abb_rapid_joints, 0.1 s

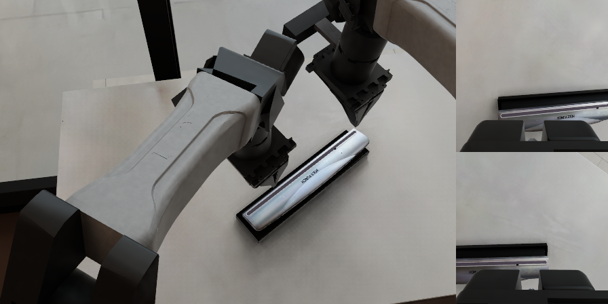R joints 9 124 108 -71 0 -19, 391 -208 110, 6 0 -100, 46 -89 3, 0. L joints -39 121 103 -61 0 -68, 313 -57 112, 15 -12 -98, 47 -86 18, 0. Camera 52 54 731, 46 -8 -89, -18 -98 0
T_ROB_R: MoveAbsJ [8.6,124.1,108.2,-70.8,0.3,-18.9], vmax, fine, tool0;
T_ROB_R: g_MoveTo 0.0;
T_ROB_L: MoveAbsJ [-39.2,120.7,102.6,-60.8,-0.3,-68.3], vmax, fine, tool0;
T_ROB_L: g_MoveTo 0.0;

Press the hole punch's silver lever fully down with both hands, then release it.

T_ROB_R: MoveAbsJ [9.2,126.1,107.7,-72.9,0.4,-19.3], vmax, fine, tool0;
T_ROB_L: MoveAbsJ [-39.6,122.6,102.2,-62.3,0.6,-68.8], vmax, fine, tool0;
